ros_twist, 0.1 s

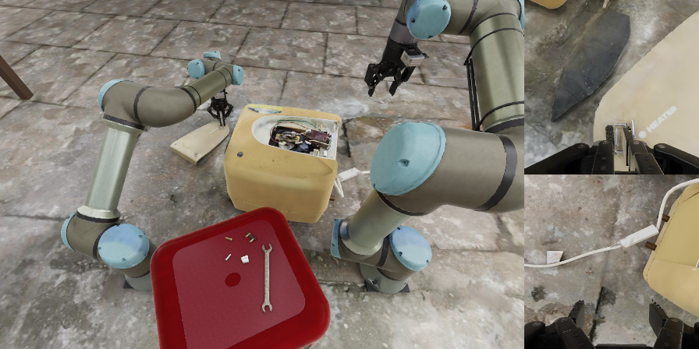R 451 -377 399, -1 0 -100, -17 99 0, 70. L 702 218 52, -40 -7 -91, -29 96 5, 12. Camera -271 1 888, 61 1 -79, 1 -100 -1

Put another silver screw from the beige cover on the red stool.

right_twist: {linear: {x: 0.000, y: 0.000, z: 0.000}, angular: {x: 0.00, y: 0.00, z: 0.00}}
right_gripper: {position: 0.070}
left_twist: {linear: {x: 0.000, y: 0.001, z: -0.012}, angular: {x: 0.00, y: 0.00, z: 0.00}}
left_gripper: {position: 0.012}
